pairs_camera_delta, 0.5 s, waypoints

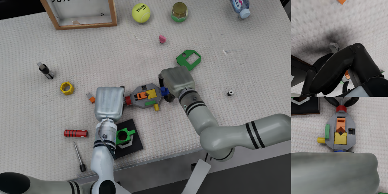R 62 -17 805, -48 42 77, -29 -91 31, 28, tips -16 97 109, -32 121 134, -29 87 77, -41 86 60, -60 81 54. L -77 17 794, 43 7 90, 6 -100 5, 17, tips 15 96 108, 41 111 136, 36 84 80, 49 85 63, 64 81 53. Camera 770, 0 -32 -95

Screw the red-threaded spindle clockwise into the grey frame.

R: rotation rx=-0.1 ry=+0.0 rz=+0.0 grip=-28 thumb thumb_x=+0 thumb_y=+0 thumb_z=+0 index index_x=+0 index_y=+0 index_z=+0 | L: position x=-1 y=+0 z=-2 rotation rx=-9.4 ry=+7.0 rz=-7.6 grip=+11 thumb thumb_x=+0 thumb_y=-1 thumb_z=+1 index index_x=+0 index_y=+2 index_z=+1 little little_x=+0 little_y=+0 little_z=+0
